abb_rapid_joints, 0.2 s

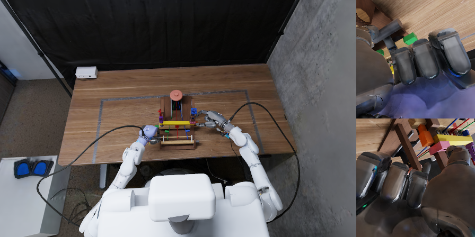R joints -66 -37 -3 -98 -10 20 22, 513 -132 136, 6 76 -64, -100 4 -5, 39, tips -64 -142 237, -60 -189 237, -27 -148 136, -6 -149 133, 15 -156 127. L joints 76 33 15 -134 65 15 -38, 436 105 80, 8 -21 -97, 99 9 6, 11, tips -49 162 225, -50 183 227, -23 156 128, -5 159 123, 14 165 116. Camera -113 17 1304, 48 -2 -87, -4 -100 0
T_ROB_R: MoveAbsJ [-65.7,-36.7,-2.8,-97.6,-9.9,20.3,21.9], vmax, fine, tool0;
T_ROB_R: g_MoveTo 39.0;
T_ROB_R: Set_thumb [-63.6,-141.5,237.1];
T_ROB_R: Set_index [-60.2,-189.1,237.1];
T_ROB_R: Set_middle [-27.1,-148.3,136.4];
T_ROB_R: Set_ring [-5.8,-149.4,133.4];
T_ROB_R: Set_little [15.1,-155.8,127.4];
T_ROB_L: MoveAbsJ [75.9,33.5,15.4,-134.0,65.4,15.4,-37.9], vmax, fine, tool0;
T_ROB_L: g_MoveTo 10.7;
T_ROB_L: Set_thumb [-49.2,162.5,225.0];
T_ROB_L: Set_index [-50.4,182.5,226.8];
T_ROB_L: Set_middle [-22.9,156.3,128.2];
T_ROB_L: Set_ring [-4.6,158.9,123.4];
T_ROB_L: Set_little [13.6,165.1,116.2];

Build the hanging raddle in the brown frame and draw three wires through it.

T_ROB_R: g_MoveTo 40.8;
T_ROB_R: Set_thumb [-63.2,-142.3,237.0];
T_ROB_R: Set_index [-60.0,-188.7,237.1];
T_ROB_R: Set_middle [-27.1,-148.2,136.5];
T_ROB_L: MoveAbsJ [75.5,33.0,16.3,-133.9,66.2,15.8,-38.3], vmax, fine, tool0;
T_ROB_L: g_MoveTo 0.0;
T_ROB_L: Set_thumb [-49.4,162.2,225.1];
T_ROB_L: Set_index [-50.3,182.3,226.7];
T_ROB_L: Set_ring [-4.5,158.7,123.6];
